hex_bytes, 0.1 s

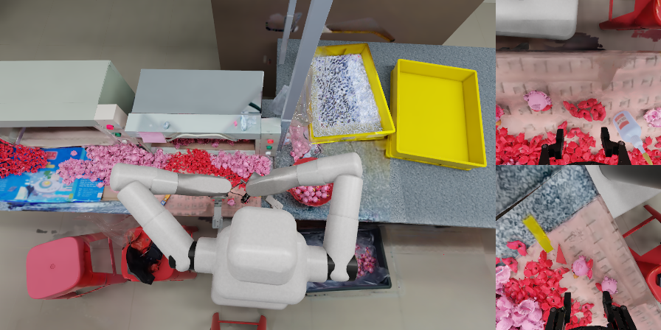R -2 1184 244, -17 98 1, -54 -8 -84, 41. L -133 1199 251, -11 99 9, -99 -11 -4, 49. Camera 1277, 0 95 32, 100 -1 0

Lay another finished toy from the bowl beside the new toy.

8157957F58127FB83B68880080080080080080047C
